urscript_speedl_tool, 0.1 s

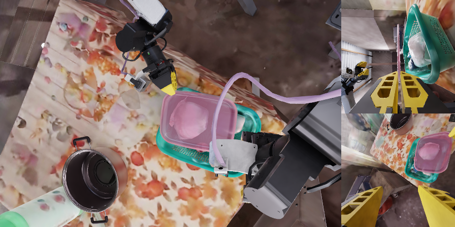R -73 568 -173, -54 72 -45, -10 47 88, 69. L -315 785 -28, 47 8 -88, -7 100 5, 2. Camera 696, -37 92 -11, 93 38 0

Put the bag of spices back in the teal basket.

speedl(in_tool([0.000, 0.000, 0.000, 0.00, 0.00, 0.00]), a=5) # right
rq_move(69) # right
speedl(in_tool([-0.031, -0.002, 0.026, 0.01, -0.11, -0.03]), a=5) # left
rq_move(255) # left
